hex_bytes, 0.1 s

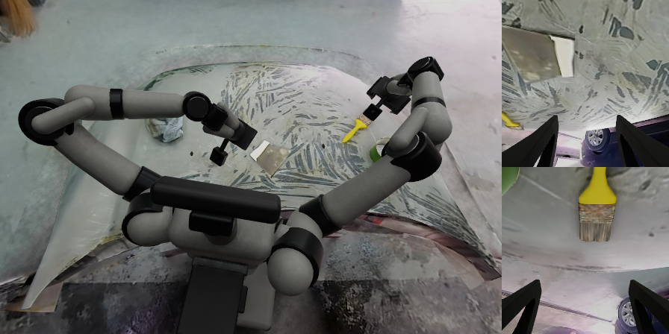R 481 705 591, 22 94 27, -71 -3 70, 75. L -5 692 440, 26 89 38, -80 -2 59, 49. Base. Camera 1797, 2 90 43, 100 -3 0

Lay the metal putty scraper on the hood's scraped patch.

8008008008008008002B28088098067F88087FE709800800800
